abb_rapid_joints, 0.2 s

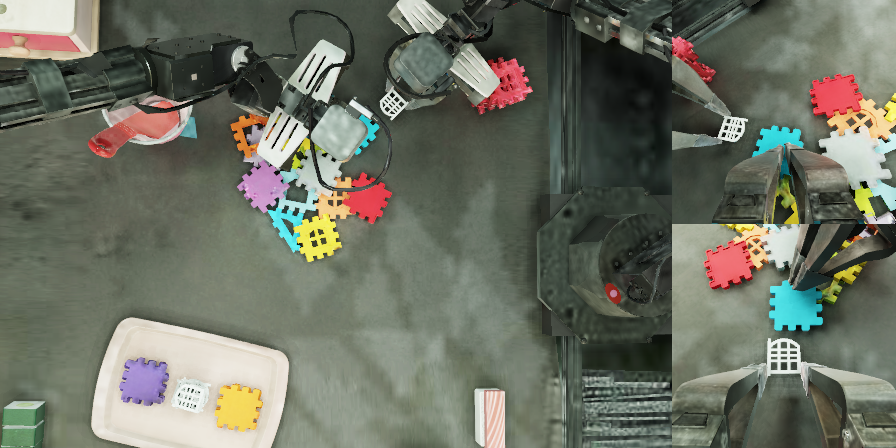R joints -57 19 26 39 59 -126, 218 -190 31, -41 38 -83, 70 71 -2, 27. L joints 25 40 -7 125 -34 -78, 167 -118 32, -19 -66 -72, -83 50 -24, 0. Camera 13 3 840, 4 -13 -99, 0 -99 13
T_ROB_R: MoveAbsJ [-57.2,19.2,26.4,38.8,59.3,-126.3], vmax, fine, tool0;
T_ROB_R: g_MoveTo 26.9;
T_ROB_L: MoveAbsJ [25.2,40.2,-7.1,125.4,-34.0,-77.9], vmax, fine, tool0;
T_ROB_L: g_MoveTo 0.0;

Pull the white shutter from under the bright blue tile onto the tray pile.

T_ROB_R: MoveAbsJ [-57.7,17.8,25.6,38.4,59.8,-125.8], vmax, fine, tool0;
T_ROB_R: g_MoveTo 21.8;
T_ROB_L: MoveAbsJ [24.9,38.6,-8.4,125.6,-33.8,-78.9], vmax, fine, tool0;
